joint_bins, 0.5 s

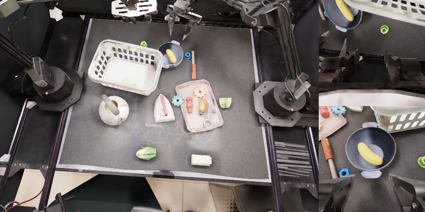R joints -45 50 -41 -144 -99 68, 273 -27 82, -60 22 -76, 37 93 -2, 57. L joints 23 -3 11 16 63 -75, 217 120 211, 32 -17 -93, 0 98 -18, 43. Camera -314 29 772, 34 1 -94, 6 -100 2

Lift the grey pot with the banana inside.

128 130 138 132 136 122 255 128 128 128 128 128 128 190
